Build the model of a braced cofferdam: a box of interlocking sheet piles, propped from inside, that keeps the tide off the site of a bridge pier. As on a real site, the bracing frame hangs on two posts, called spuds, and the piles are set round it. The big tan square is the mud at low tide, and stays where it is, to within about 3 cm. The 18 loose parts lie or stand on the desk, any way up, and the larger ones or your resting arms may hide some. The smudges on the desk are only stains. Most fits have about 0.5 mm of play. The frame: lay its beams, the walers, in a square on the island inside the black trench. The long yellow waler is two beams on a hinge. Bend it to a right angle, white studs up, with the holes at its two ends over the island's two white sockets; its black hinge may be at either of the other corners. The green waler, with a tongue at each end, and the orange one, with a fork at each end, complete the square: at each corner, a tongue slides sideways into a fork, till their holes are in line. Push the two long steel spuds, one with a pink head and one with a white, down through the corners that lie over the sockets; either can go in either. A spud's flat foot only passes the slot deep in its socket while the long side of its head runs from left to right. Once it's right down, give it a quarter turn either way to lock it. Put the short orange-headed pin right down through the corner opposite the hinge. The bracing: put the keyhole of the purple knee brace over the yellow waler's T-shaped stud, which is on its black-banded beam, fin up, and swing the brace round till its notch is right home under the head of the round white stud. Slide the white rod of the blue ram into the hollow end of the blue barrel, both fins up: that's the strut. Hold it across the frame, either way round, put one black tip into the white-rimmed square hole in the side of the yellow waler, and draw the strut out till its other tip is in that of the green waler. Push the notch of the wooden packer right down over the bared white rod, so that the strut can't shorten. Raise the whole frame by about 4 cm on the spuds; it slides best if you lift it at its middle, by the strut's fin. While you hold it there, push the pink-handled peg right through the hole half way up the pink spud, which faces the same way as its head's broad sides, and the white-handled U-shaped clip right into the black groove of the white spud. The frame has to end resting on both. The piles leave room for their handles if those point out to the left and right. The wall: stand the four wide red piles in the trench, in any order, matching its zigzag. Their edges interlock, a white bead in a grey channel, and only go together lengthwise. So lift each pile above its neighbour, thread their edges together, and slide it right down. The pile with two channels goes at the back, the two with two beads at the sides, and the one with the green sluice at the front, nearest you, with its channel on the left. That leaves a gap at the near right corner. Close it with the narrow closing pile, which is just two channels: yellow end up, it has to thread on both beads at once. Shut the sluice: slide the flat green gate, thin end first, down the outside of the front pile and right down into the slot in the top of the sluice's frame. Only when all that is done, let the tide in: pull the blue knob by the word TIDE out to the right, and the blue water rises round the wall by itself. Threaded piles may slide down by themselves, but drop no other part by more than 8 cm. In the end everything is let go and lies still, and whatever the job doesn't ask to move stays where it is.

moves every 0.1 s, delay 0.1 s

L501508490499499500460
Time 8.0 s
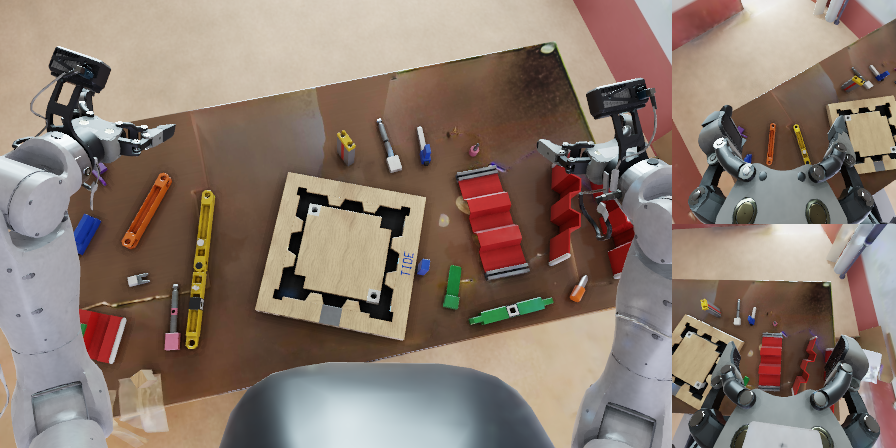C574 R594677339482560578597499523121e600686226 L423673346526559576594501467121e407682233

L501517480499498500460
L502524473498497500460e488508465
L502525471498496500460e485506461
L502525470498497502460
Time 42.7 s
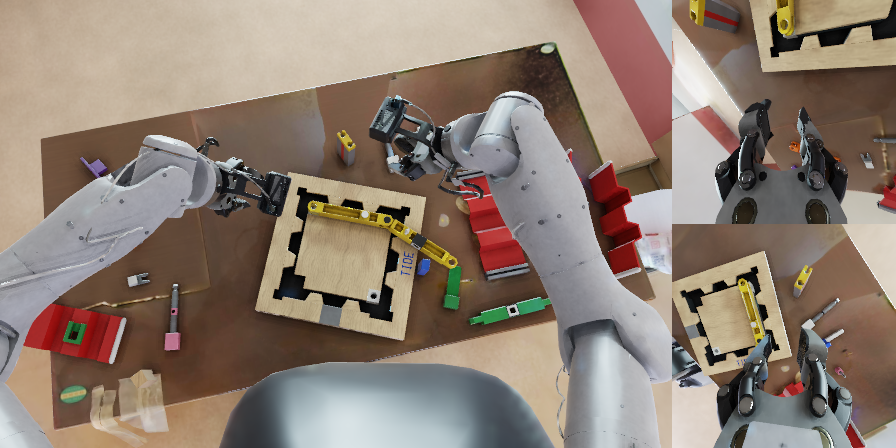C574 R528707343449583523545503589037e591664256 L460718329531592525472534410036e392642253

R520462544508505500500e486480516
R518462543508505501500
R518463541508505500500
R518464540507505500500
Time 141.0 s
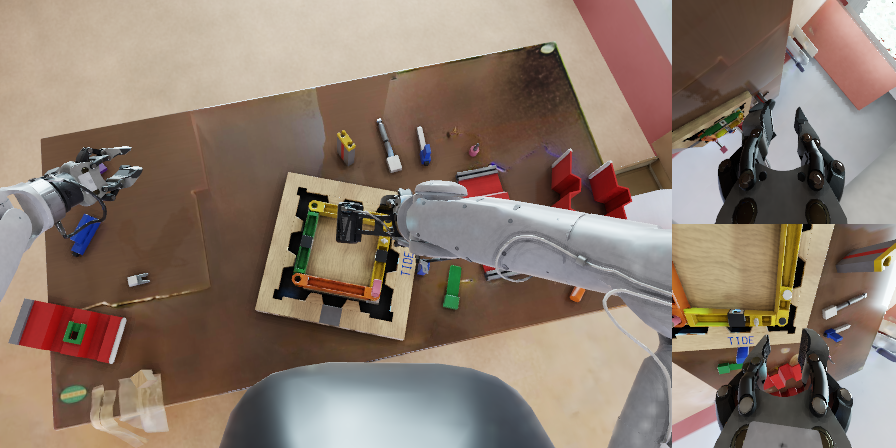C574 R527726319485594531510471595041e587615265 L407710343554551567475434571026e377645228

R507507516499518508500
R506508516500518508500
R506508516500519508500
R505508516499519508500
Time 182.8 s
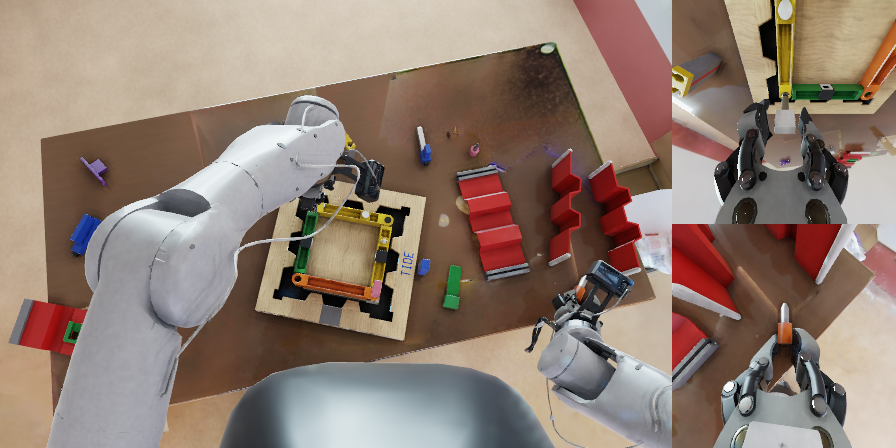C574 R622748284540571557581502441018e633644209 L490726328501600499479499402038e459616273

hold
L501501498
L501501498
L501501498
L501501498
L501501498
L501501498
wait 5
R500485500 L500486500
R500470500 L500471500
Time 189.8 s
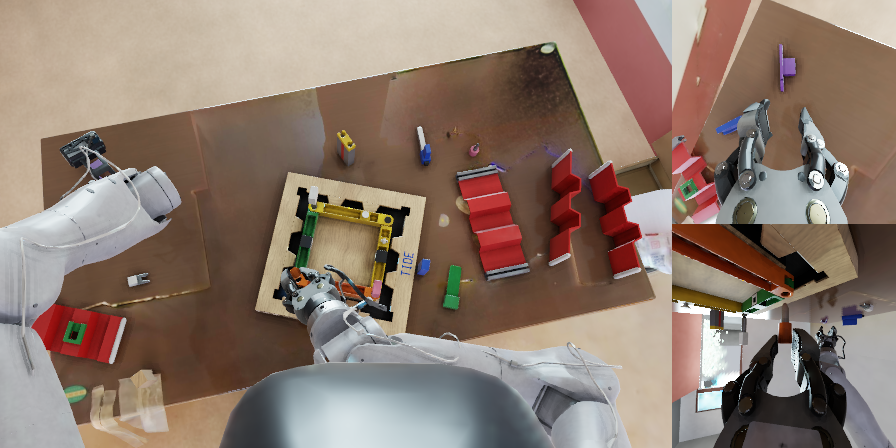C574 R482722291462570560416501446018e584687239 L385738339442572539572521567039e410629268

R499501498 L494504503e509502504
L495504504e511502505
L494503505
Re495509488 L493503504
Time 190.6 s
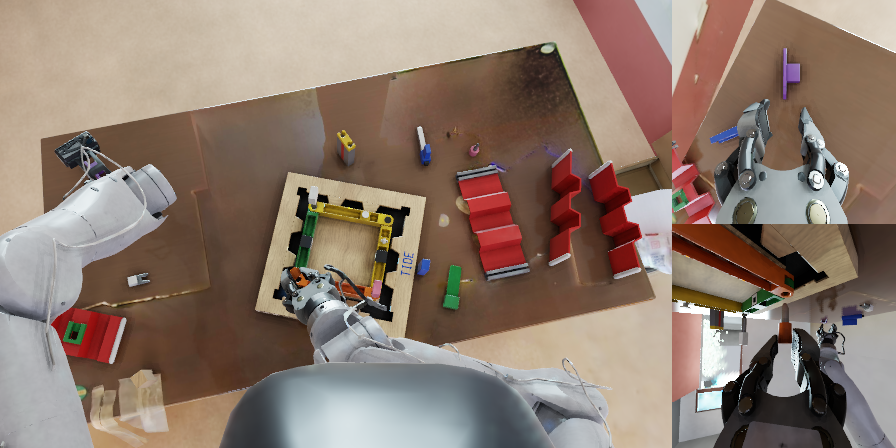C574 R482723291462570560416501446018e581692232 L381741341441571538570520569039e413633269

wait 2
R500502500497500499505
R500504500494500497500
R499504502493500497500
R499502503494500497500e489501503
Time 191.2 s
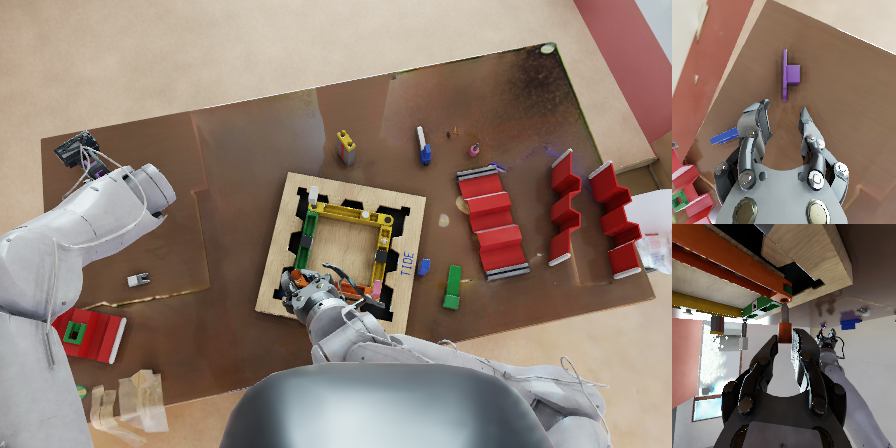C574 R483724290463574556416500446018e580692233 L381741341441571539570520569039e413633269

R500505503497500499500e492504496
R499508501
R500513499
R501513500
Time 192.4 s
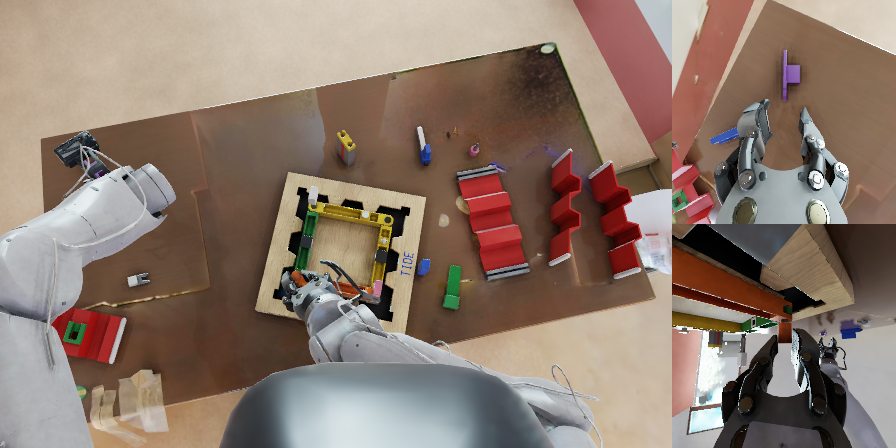C574 R482732291464577552416499445018e577695228 L381741342441571539570520569039e413633269

hold
hold
hold
R500500500500500500514
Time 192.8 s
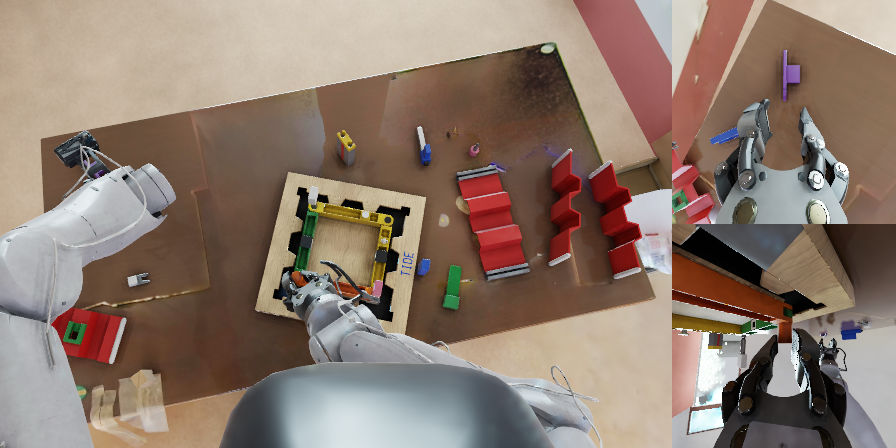C574 R482733291465577553416499446018e577695228 L381741342441571539570520569039e413633269

R500500500500500500512
R500500500500500500508
hold
hold
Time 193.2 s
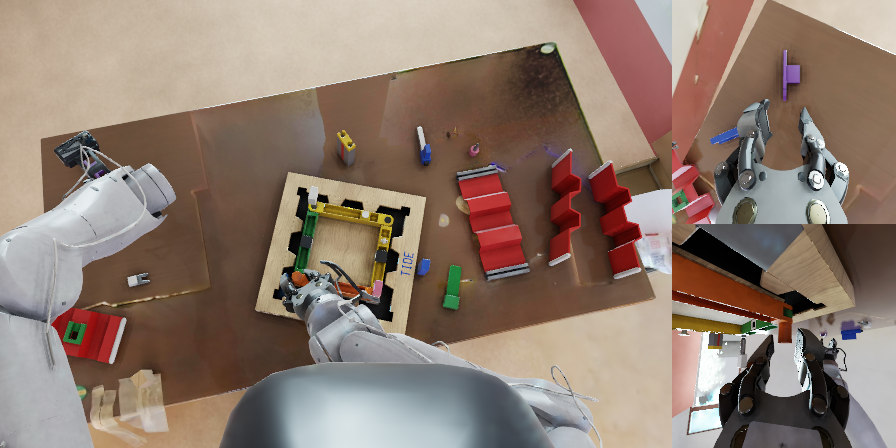C574 R482733291465577552416499446029e577695228 L381741342441571539570520569039e413633269

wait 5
L495506503500500500483
L490511505499500500483
L492509503499500501488
L493507503
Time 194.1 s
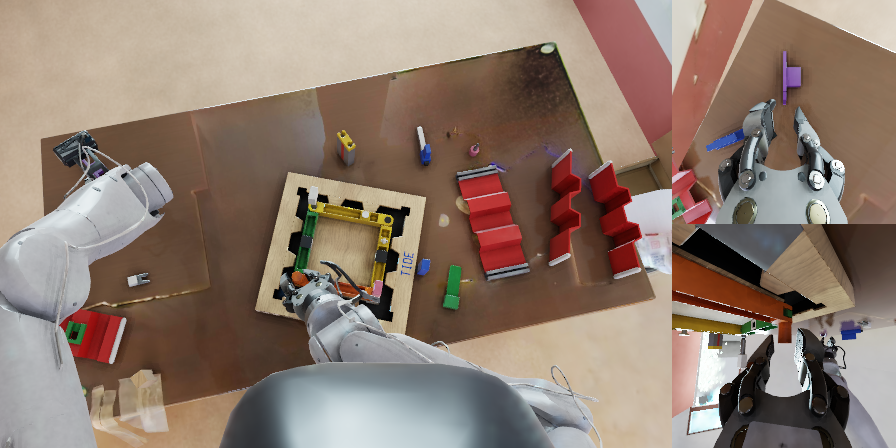C574 R482733291465577552416499445029e577695228 L379744343442572538570521568023e414636269

L494508504
L493508503
L495507503
L497504502
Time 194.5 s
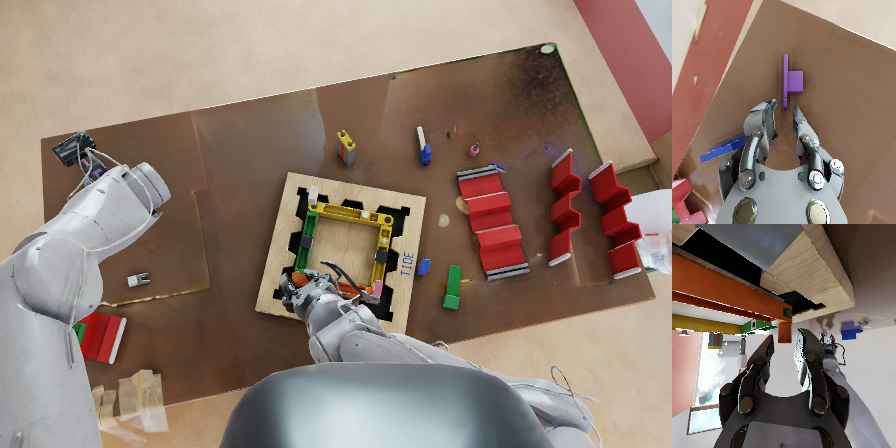C574 R482733291465577552416499445029e577695228 L376747344441571538570521568021e416640269

L496504502
L496504503
L495505503
L496505502
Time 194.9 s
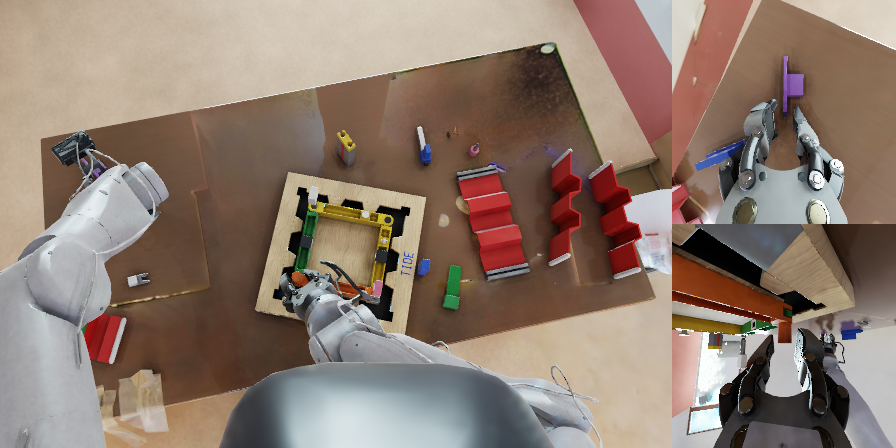C574 R482733291465577552416499445029e577695228 L375748345441571538570521568021e417643269

L498503501
hold
hold
hold
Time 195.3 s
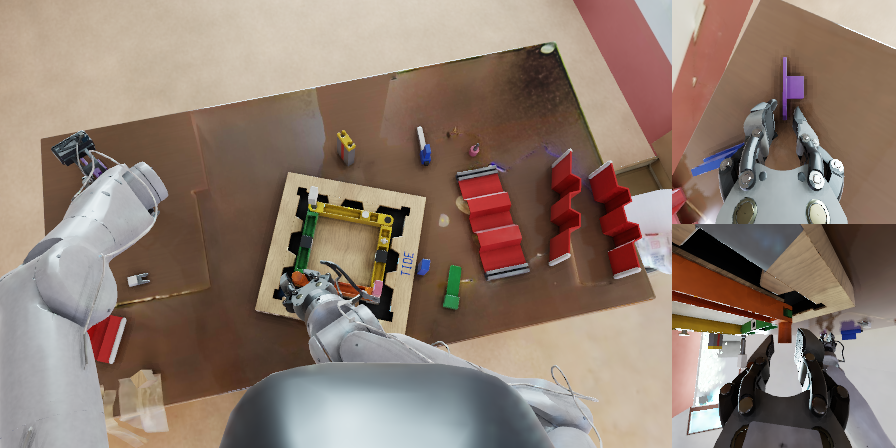C574 R482733291465577552416499445029e577695228 L374749346441571538570521568021e417645268

hold
L500500499500500500479
L500500499500500500479
L500500500500500500490
hold
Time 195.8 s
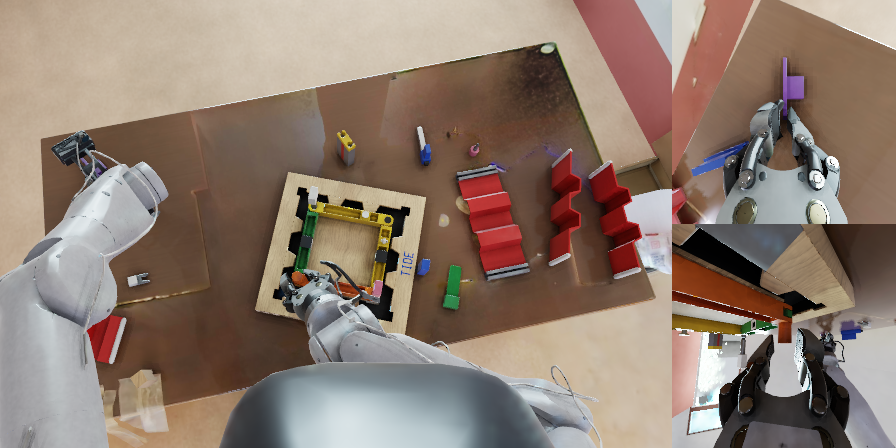C574 R482733291465577552416499445029e577695228 L374749346441571538570521568005e417644268

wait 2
R504488493 L500487499
R509476486 L500473499
R508474491504497495500 L508465500504502498497
R507481498508494491500 L519468499507506496497
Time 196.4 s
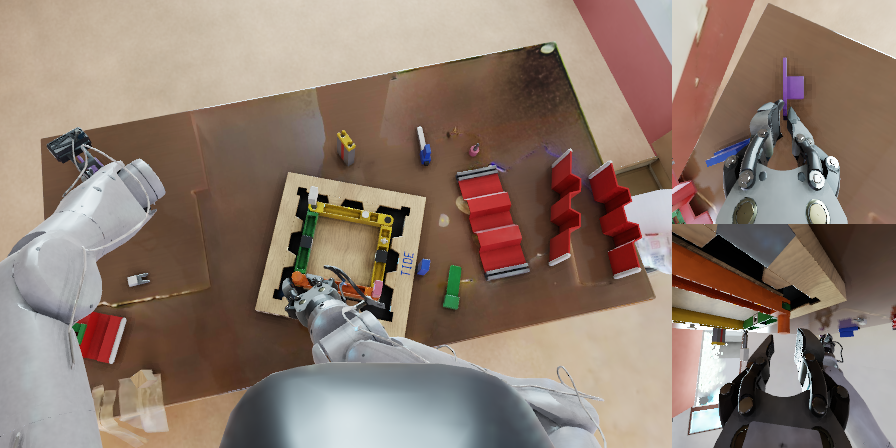C574 R484728288466578552416500445029e579694229 L375743345441571539571521568005e414638269

R504486501508494491500 L522478495506506495497
R504488502508494491500 L526481495507506495497
R503487504508494490500 L531482495509508494497
R503488504507494491500 L530486494508508494497
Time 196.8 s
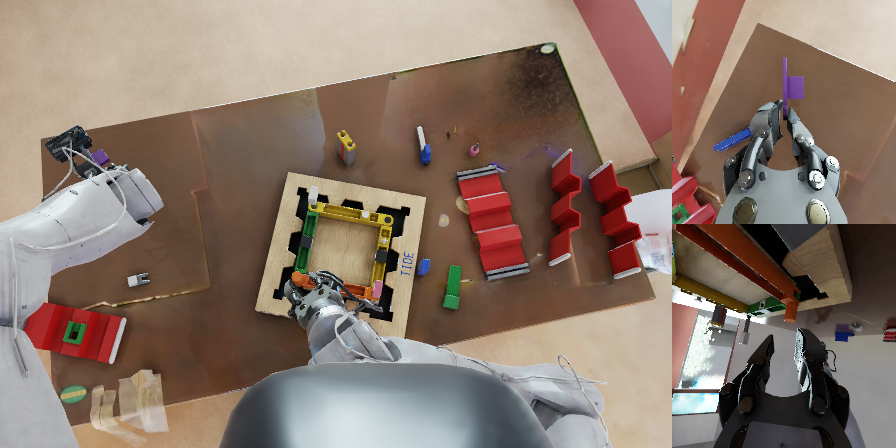C574 R486723288471576558422517440029e580691234 L384734344450569552578510562005e407625266

R502487505508494491500 L529486494508507495497
R503486506509493490500 L533484494509508495497
R502487506508494491500 L531486494508508495497
R502488506508494491500 L530486494508508495497
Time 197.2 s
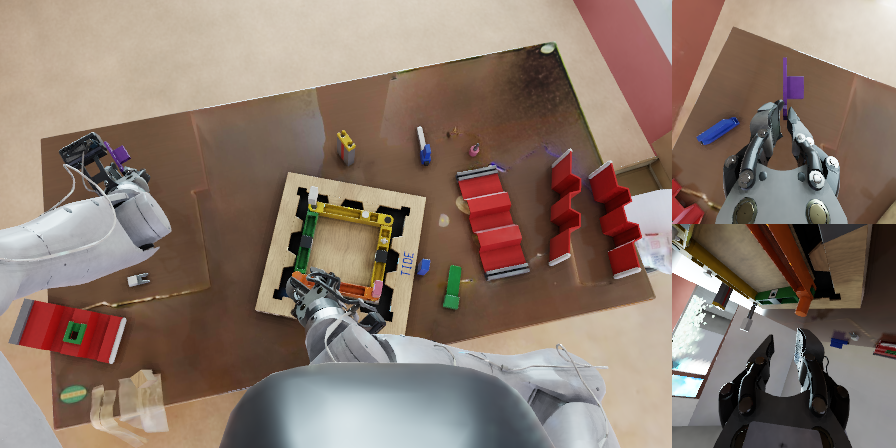C574 R488718290476573564431534436029e580688239 L396728343461564566585497553005e402620263

R502488506508493490500 L532485494509508494497
R502488505508494491500 L529487493507508495497
R503487506508494491500 L528486493507508495497
R503488506508493490500 L531484493509508495497
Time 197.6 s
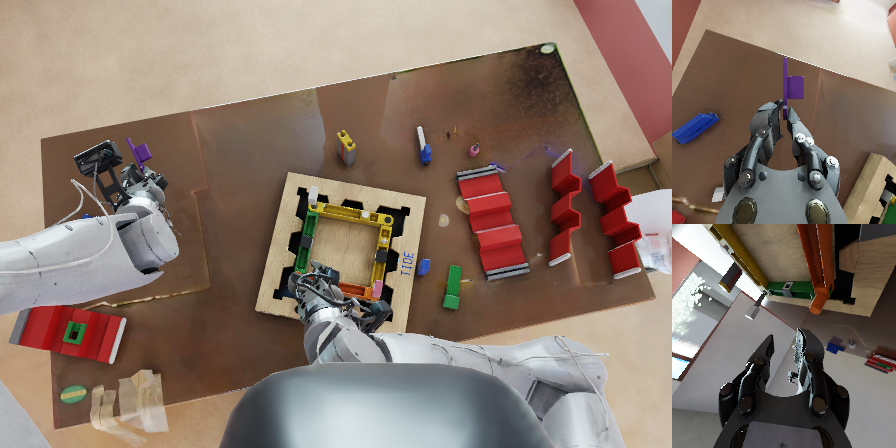C574 R489715292479569570440548435029e580685243 L407724341472559576589487543005e399618260

R503488507508494491500 L528487493508507495497
R504489506508495491500 L529488493508508495497
R504488506508494490500e491526469 L531484494509508495497
R503493502505496491500e492522474 L528487493508507495497
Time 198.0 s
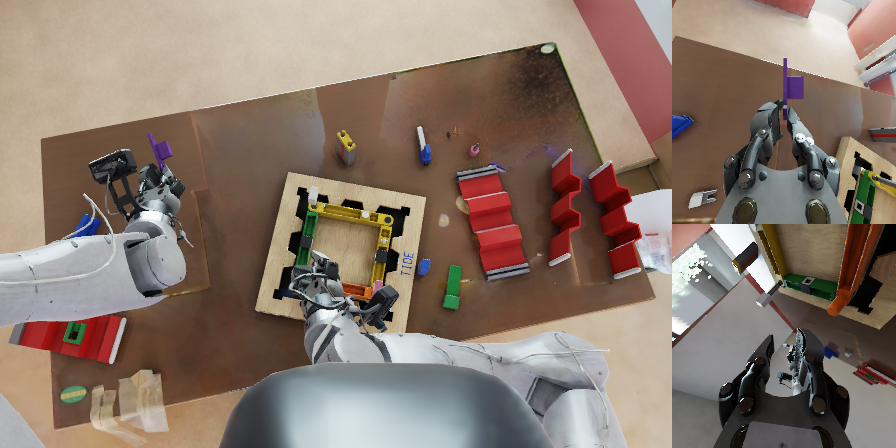C574 R490709295482561577457566438029e580685243 L420717339487549586593475528005e397617259

R502494501505496493500 L529487493508508495497
R503491503507494491500e504498502 L531486493509509495497
R504490505507494491500 L529488493507507496497
R505489507508495491500 L529488492507507495497
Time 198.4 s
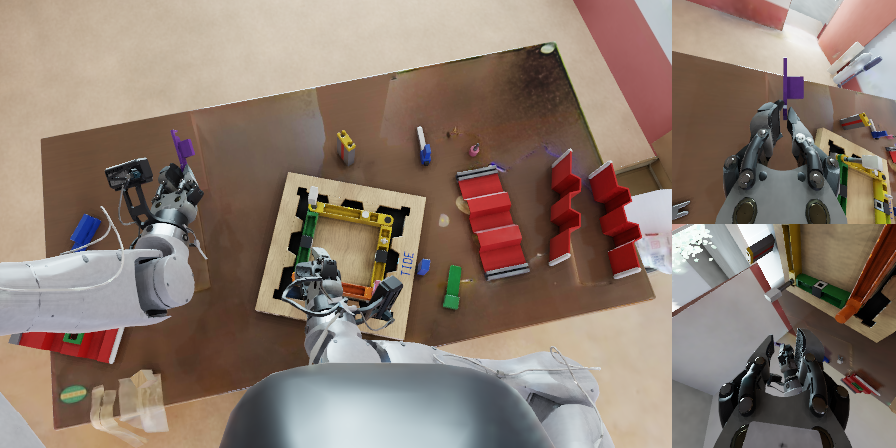C574 R491706296483556581470575441029e578689238 L432711337500538593593467514005e397618259

R506488507509494490500 L534485493509509494497
R505490506508494490500e504501496 L530487493508508495497
R505489507508494490500e503504493 L530487493508508496497
R505491505507495491500 L533485493509509495497
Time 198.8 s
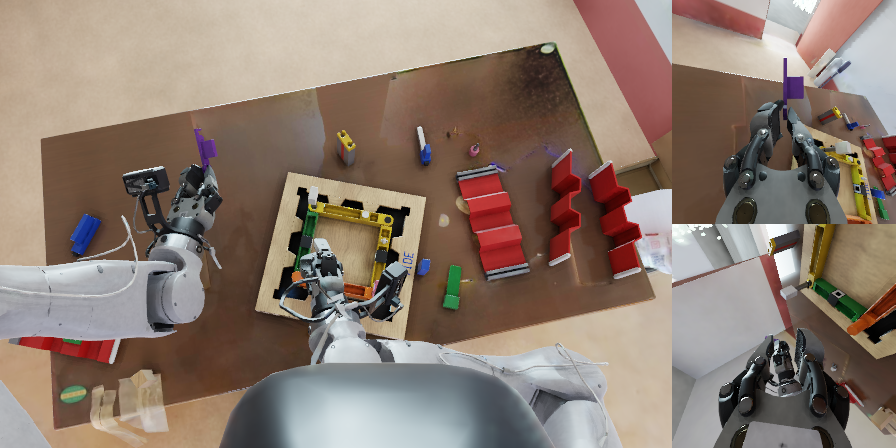C574 R493702299483549586484584449029e580688239 L443706335511528595592460501005e398620260

R505491505507495492500 L531487493508508495497
R504490506507494491500 L530487493508508495497
R505489507508494489500e507500496 L533485493509509495497
R505489507508495491500e505504492 L529487494508508495497
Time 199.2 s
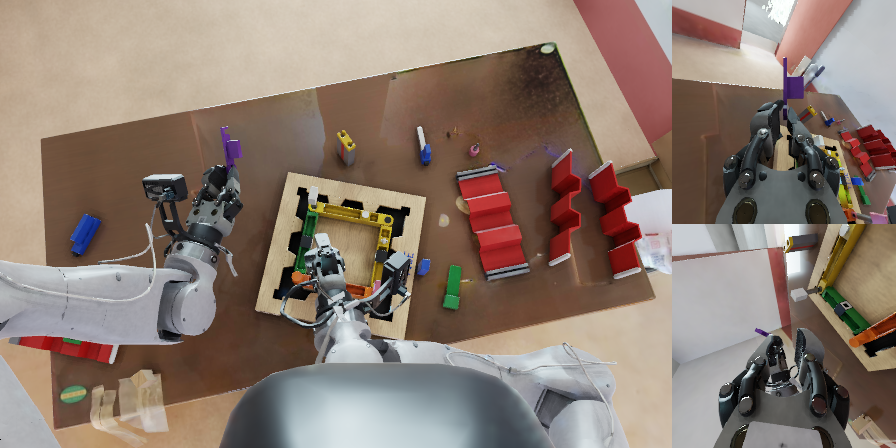C574 R494698301482541589502591458029e583686239 L457700333526513596588455482005e401623263

R505492505507495492500 L529487495508507495497
R506491505508494490500 L531485494509508495496e501516501
R506490506507495490500 L530486494508508495496e498517498
R505489507508495490500e508499496 L526487495508507495497
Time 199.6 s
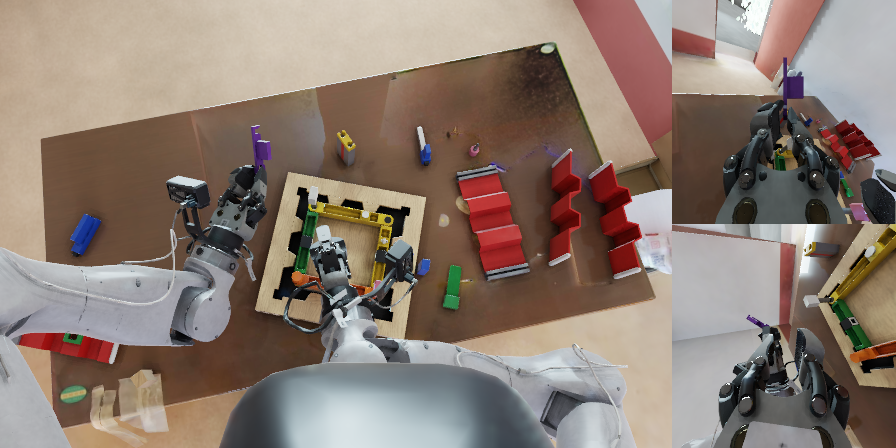C574 R495695303479535591515593468029e586686239 L469695330537500593582453468005e404626264

R504487507509494490500e509499495 L529484495509508495497
R506492504506495492500 L529486495508507495496
R506490506508494490500 L529486495508507495496e501519499
R506486508510493488500 L532484493509509495497e500522497
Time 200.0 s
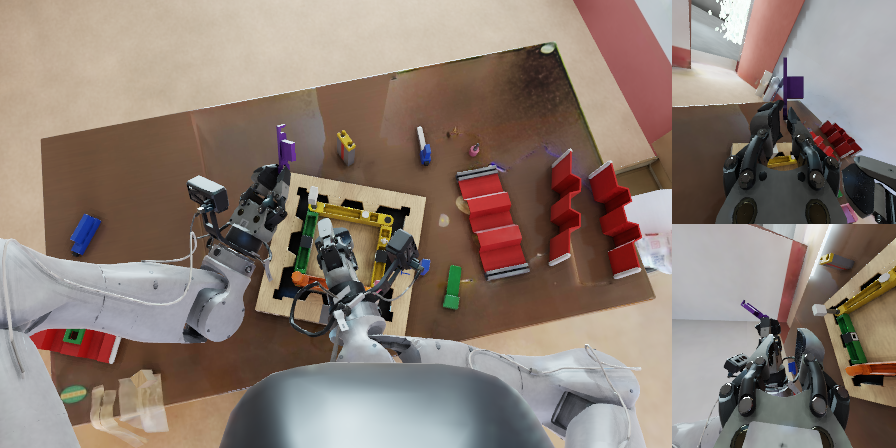C574 R496691305476528593529593479029e590685238 L479689329546487588575453454005e407631266

R506490507507495491500e511493501 L520488497507505496496
R506488507508495490500e513491501 L515492498505503497496
R507487507510493488500 L515492497505504497496e500513497
R508484509512492486500 L510494498503503498496e494514494
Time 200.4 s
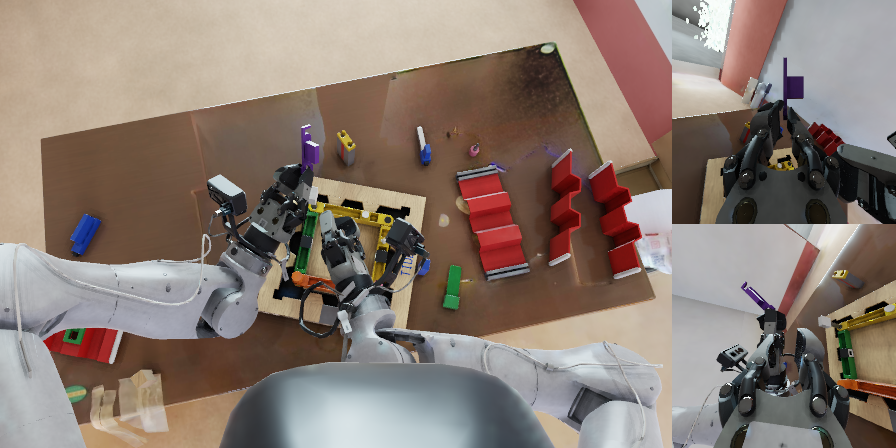C574 R498687308471521593544590494029e594680240 L489685327553476582568454443005e408637266

R509484510512492485500 L500498502
R508484510512492485500 L498499502
R508483510512492485500 L499498501
R508483510512492485500 L499498501e491509493
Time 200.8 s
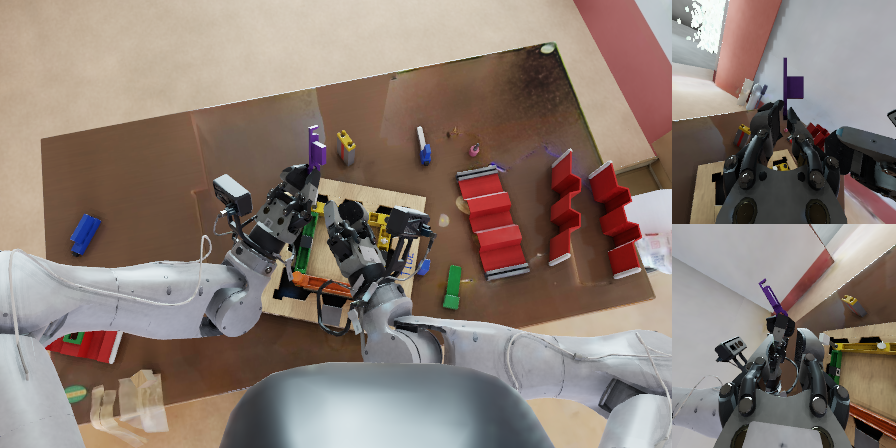C574 R500681311461511591562577517029e603669244 L492684326555474579566455440005e406641264

R508482510513492485500 L499498501e489511491
R508483510512492486500 L497499502
R508483510512492486500 L498499501
R505485513512492486500 L499498501
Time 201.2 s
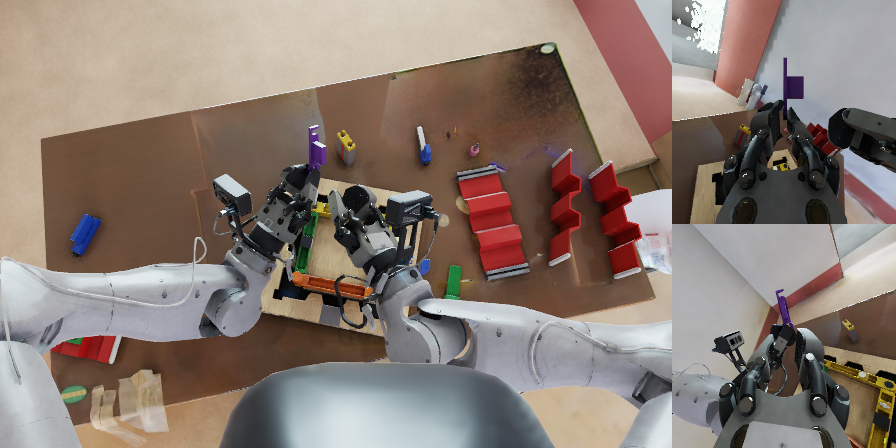C574 R501675314451505587572559537029e609658247 L492684326555474579566455440005e403643262

R503489515511493486500 L499498501
R502493511507496491500 L499498501e494507494
R500496509503499497500 L499499501e493509493
R497498508 L497499501
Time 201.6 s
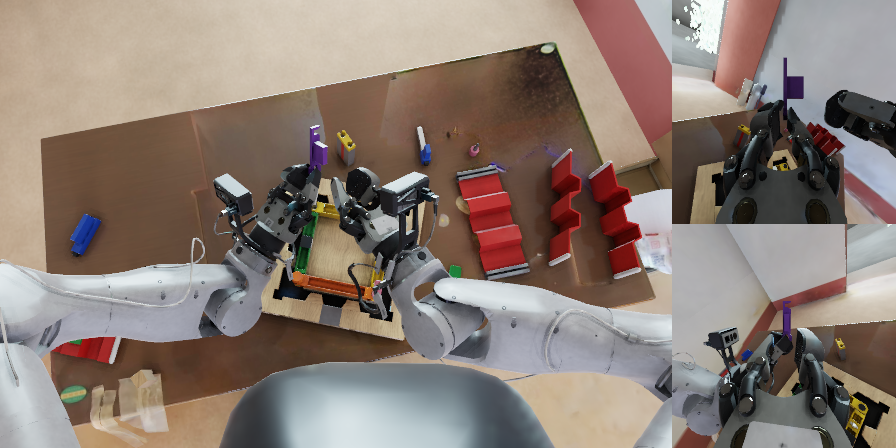C574 R502672318444502583575543550029e611650248 L492684326555474579565455439005e403644261

R495499508 L499499501
R495497507 L499498501
R496498507 L499498501
R496497507 L499498501
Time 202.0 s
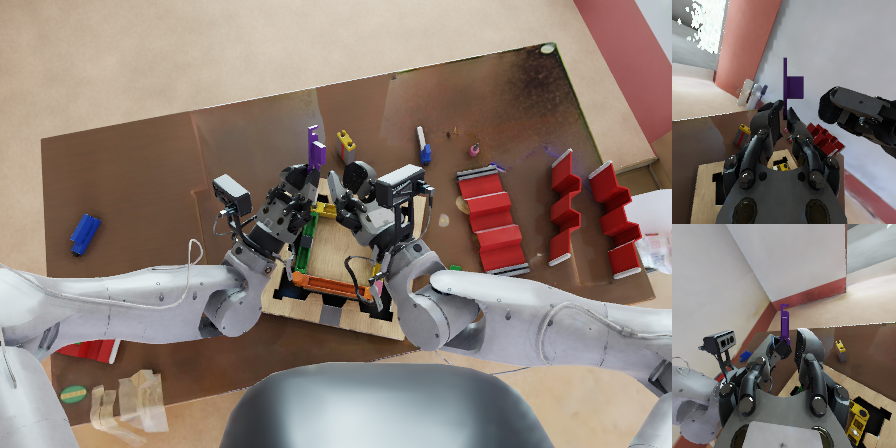C574 R501672321444502583576543550029e610650250 L492684326555474579566455440005e402645260

R496498506 L499498501e496506495
R497497503 L499498501e496506495
R499498501
R500498500
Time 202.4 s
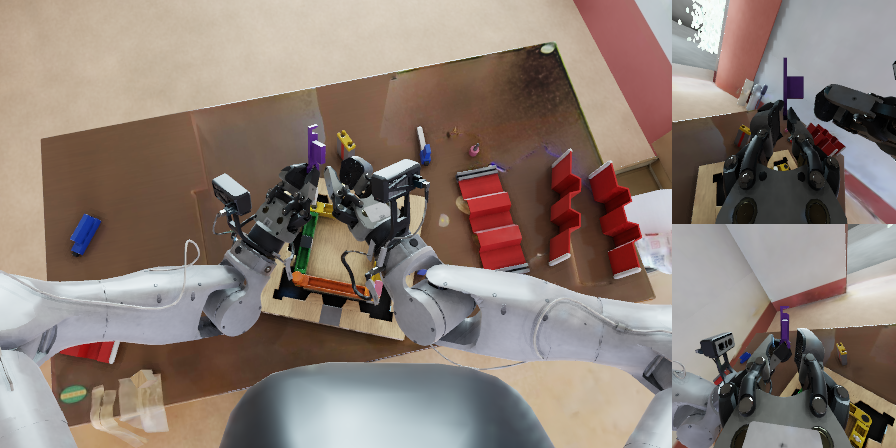C574 R499672323444502583576543550029e608650251 L492683326555473579566455440005e401646259

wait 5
R495498506501502499493
R490497512501504497493
R490498509
R491498508
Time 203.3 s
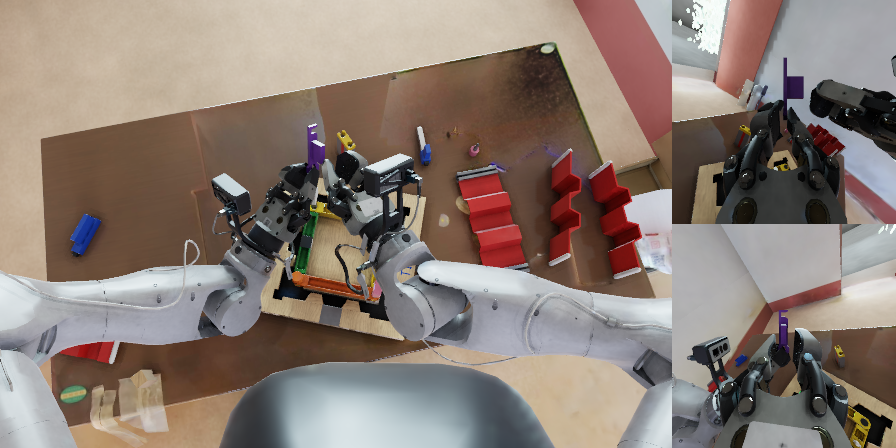C574 R498671325447503585578540548023e606651253 L492683326554473580566455440005e401646259

R494500510500501499500
R494500510
R495500508
R497501506
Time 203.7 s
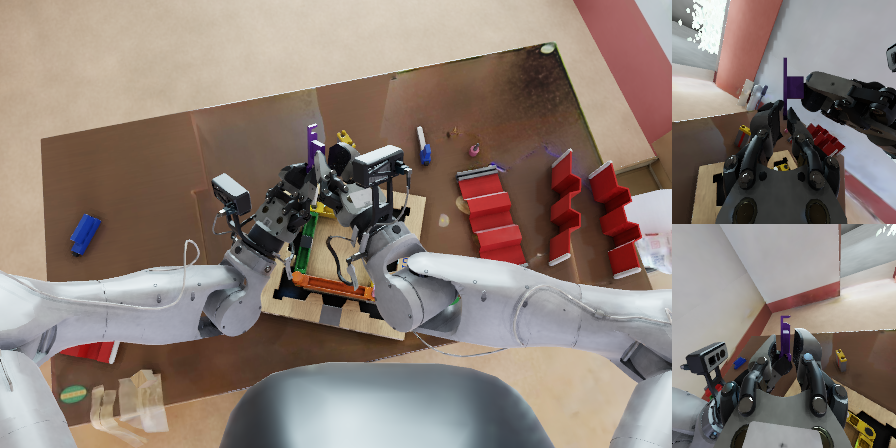C574 R495671328448503585579539547023e603651255 L492683326554473580566455440005e401646259

R497500506
R496500506
R495500507
R496500506
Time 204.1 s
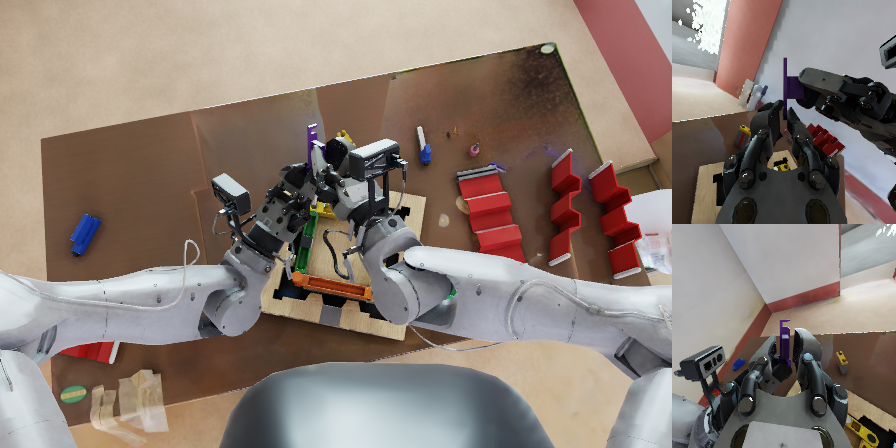C574 R494671331448503585579539547023e601651256 L492683326554473580566455440005e401646259

R498500503
hold
hold
hold
R499501500499501500477
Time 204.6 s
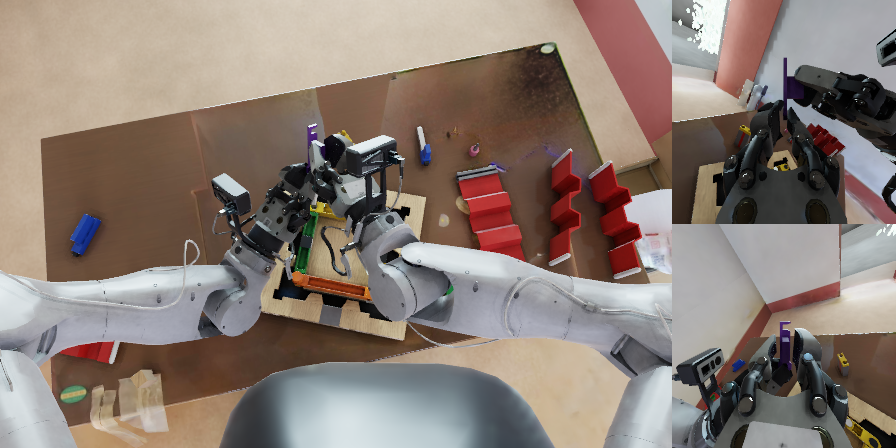C574 R493671332448503585579539547023e600651257 L492683326554473580566455440005e401646259

R499501500499501500477
R499500500500500500488
R499500500500500500492
R499500499500500500492
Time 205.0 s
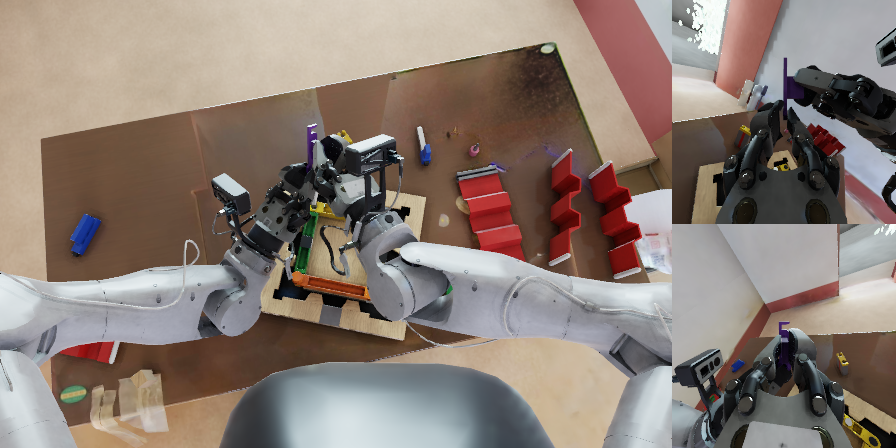C574 R493671332449504586580539546009e600651257 L492683326554473580566455440005e401646259

R499500499500500500492
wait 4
L501500500500500500516
L501500500500500500516
L500500500500500500512
hold
hold
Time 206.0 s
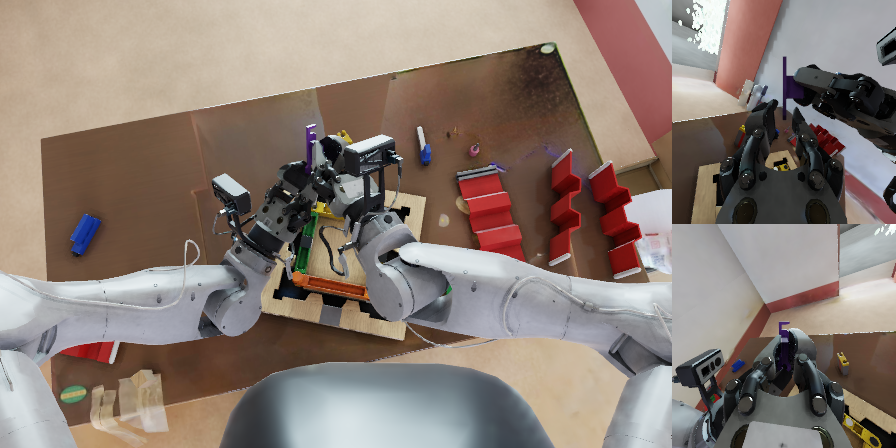C574 R493671332449504586580539546009e600651257 L492683326554473579566455440019e400646259

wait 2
L492504489
L484508478
L474514477498499503500
L469514482496499505500
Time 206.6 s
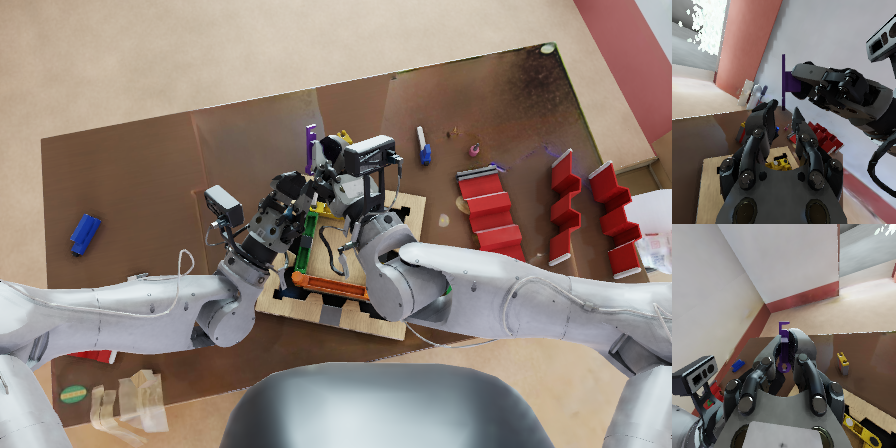C574 R493671332449504586580539546009e600651257 L488685321555473579566455440019e397646256

L467513485496499506500
L479507491497500504500e482496484
L478508496496500504500e482494483
L471509497496499505500
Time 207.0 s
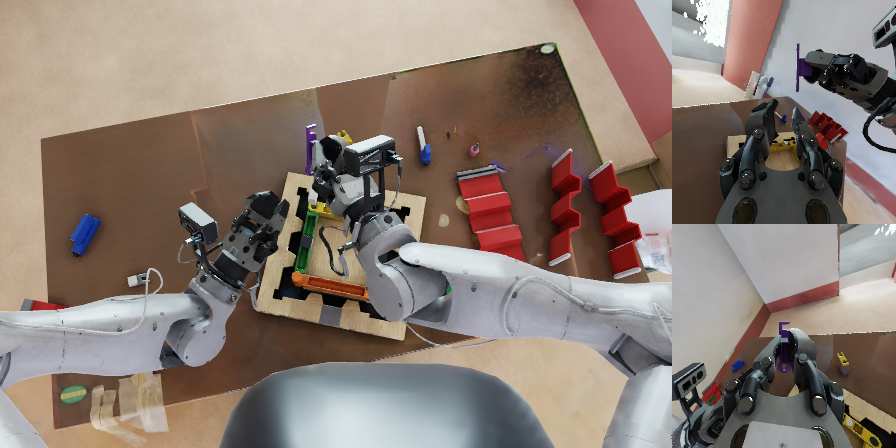C574 R493671332449504586580539546009e600651257 L477690315556482581569457442019e389643249

L463512497496499507500
L475508498497499505500
R502505499500497498492 L475507499497499506500
R503509497499495495492 L471510497495500507500
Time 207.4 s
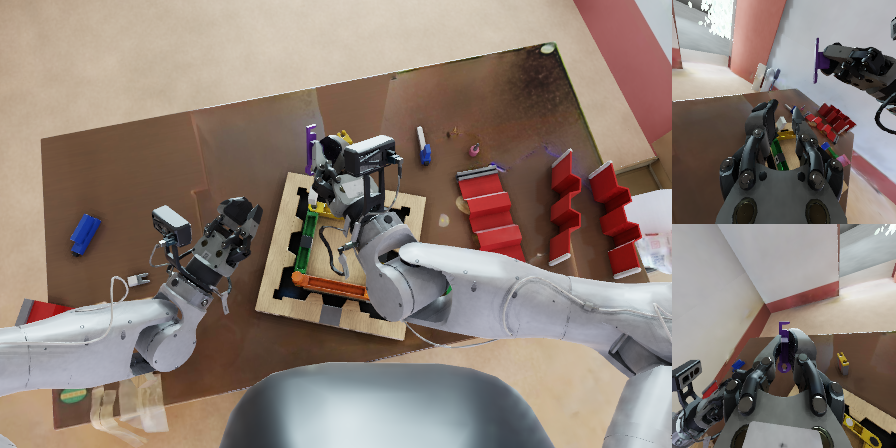C574 R493671331448504585579539547009e600651257 L466694314556491582573459445019e383639242

R506510498498495493492 L462512498495499507500
R504504498499497496492 L475507498497499505500
R505506498499496495492 L475507499497499505500
R505511495498493492492 L471509498496499507500
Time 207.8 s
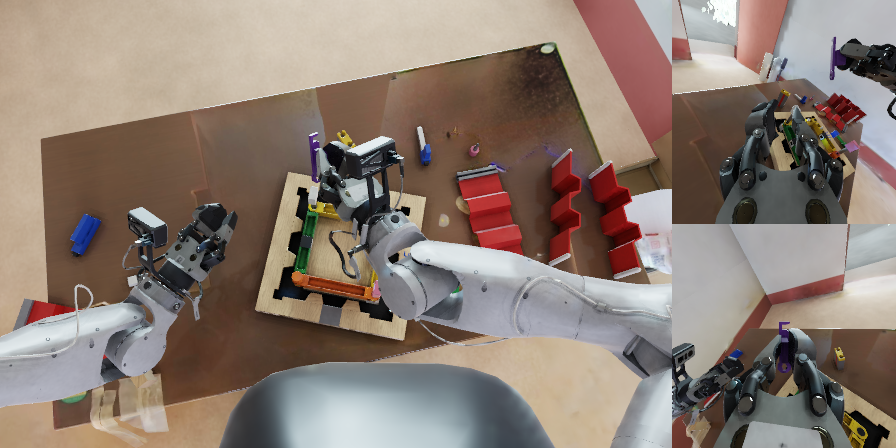C574 R494675330443510581578535551009e603647256 L455698313556501583577462448019e377634234

R508512496498493490492 L463512498495498508500
R506507498499496494492 L474507499497499505500
R505507498499495494492 L474507499497499505500
R505511496498493492492 L469510498496500507500
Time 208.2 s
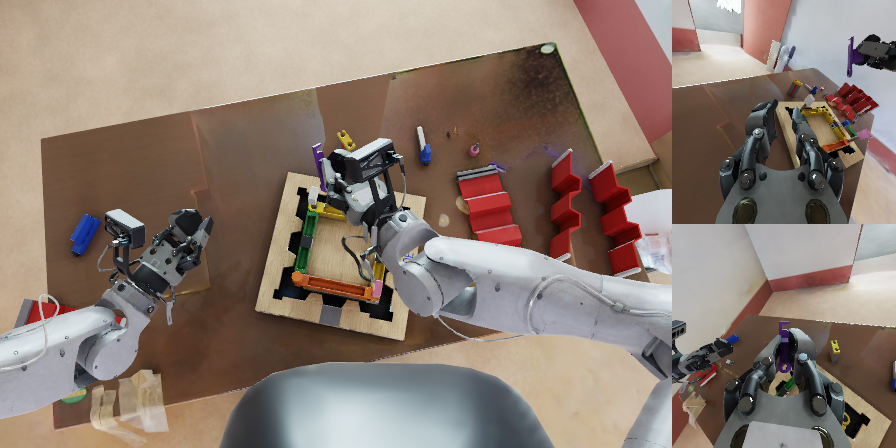C574 R496680328437518576577529557009e606643255 L444702311555511583580466451019e374631226

R508512497498493491492 L461512498496498508500
R507508499499496494492 L473507500497498505500
R507508499499495494492 L474508499497499505500
R506511497499493492492 L469510498496500506500
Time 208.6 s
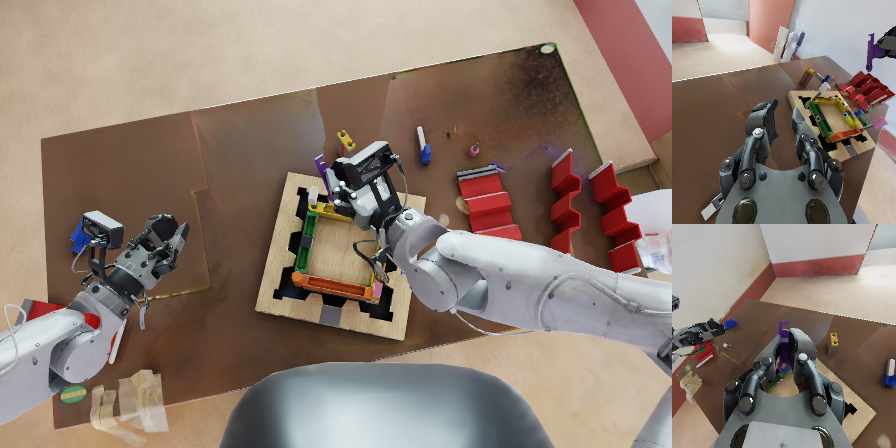C574 R497685325432526569573523564009e608639254 L433706310553521582583470454019e372629218

R509513498499493490492 L461512498495498508500
R507508500499496493492 L474507500497499506500
R507508500499496494492 L475506500498499505500
R506511497498494492492 L469509499496499506500
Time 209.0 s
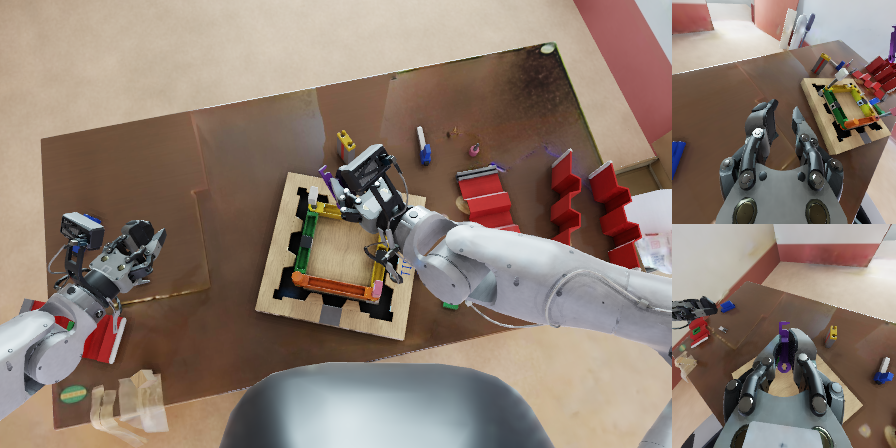C574 R499689324430534562570518569009e609636254 L422710308550530581586474456019e371628213

R508514497498493491492 L461512498495499508500
R506507500499495494492 L474506500498499506500
R507508500499496494492 L474506501498499505500
R506511498498494492492 L469509499496499506500
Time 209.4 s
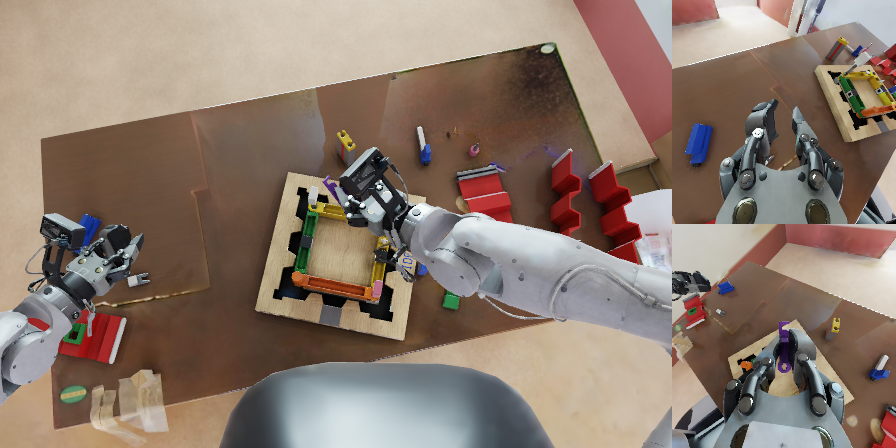C574 R501695321428544554564513575009e609633254 L410715307547539579588479458019e370627208

R507513497498493490492 L461511499496498508500
R505507499500495493492 L474506500497499506500
R504507499499495494492 L475506500497500506500
R505512497498493492492 L470508499496500506500
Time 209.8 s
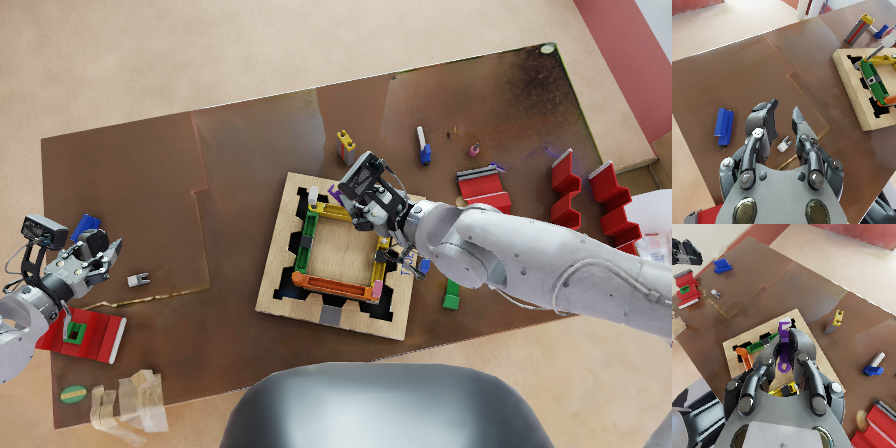C574 R503699320429553546559508581009e609630254 L399719306542548577590485460019e370627206

R506513497498492491492 L462511498496499508500
R505508499499495494492 L473507499497499506500
R505508499499495494492 L474507499497499505500
R505512497498493492492 L469510498496499506500
